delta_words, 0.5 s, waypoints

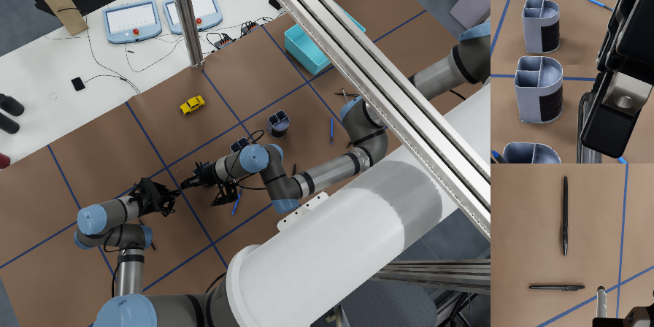R -193 1046 259, -74 67 -8, -60 -70 -39, 36. L -241 1080 235, 59 71 38, 55 -1 -83, 8. Camera 1361, 0 95 30, 100 0 0

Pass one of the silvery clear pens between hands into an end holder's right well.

R left 1 up 2 tipleft 1 close 35 L right 1 near 1 open 24
